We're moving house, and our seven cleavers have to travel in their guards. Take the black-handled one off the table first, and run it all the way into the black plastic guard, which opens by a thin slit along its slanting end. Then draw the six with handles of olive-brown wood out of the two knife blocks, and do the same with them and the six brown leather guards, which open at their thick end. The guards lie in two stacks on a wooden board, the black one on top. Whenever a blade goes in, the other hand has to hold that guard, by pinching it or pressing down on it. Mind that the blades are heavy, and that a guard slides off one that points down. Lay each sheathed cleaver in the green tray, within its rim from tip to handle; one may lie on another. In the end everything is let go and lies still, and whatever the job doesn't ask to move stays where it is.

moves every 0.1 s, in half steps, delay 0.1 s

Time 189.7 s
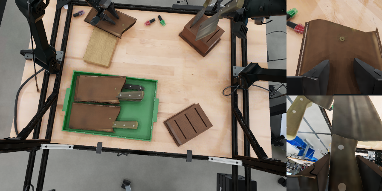C578 R568653361439570537470522407030 L467722391569562462452501412028

R499496476510488503490
R499496478508490503490
R499496480508490503490
R499496482508490503490
R499496484506490504490
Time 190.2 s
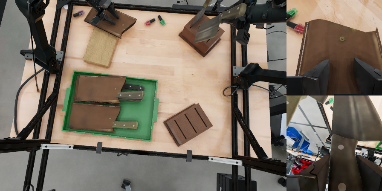C578 R567653355434566535478528407030 L467722391569562462452501412028

R501498484506492504490
R501496486506494504490
R499498488506494502490
R499498490504494502490
R499498490504494502490
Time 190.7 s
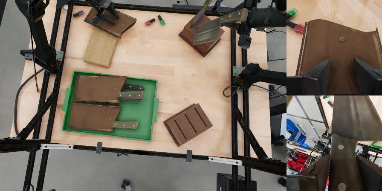C578 R567652352430563534483532407030 L467722391569562462452501412028

R501498490504496502490
R499496490504494504490
R501496490504494504490
R501496490504496502490
R499498488504494502490
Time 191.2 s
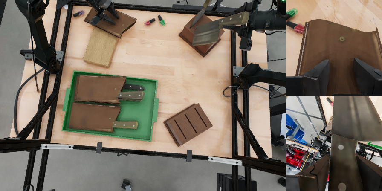C578 R567652349428561532487534407030 L467722391569562462452501412028

R500498492504496502490
R502498494504498502490
R499498490504494502490
R500498492504494502490
hold
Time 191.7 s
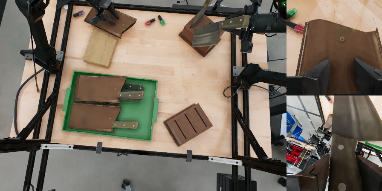C578 R567652347426560531490537407030 L467722391569562462452501412028

hold
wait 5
R500502502
R496504502504498500490
R488506507510494495490
R481510511516490493490
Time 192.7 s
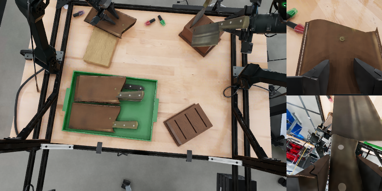C578 R567652347425559531492539408030 L467722391569562462452501412028

R477516517519486491490
R471522518523482489490
R467526520527480486490
R463528520531478486490
R461534520533476484490
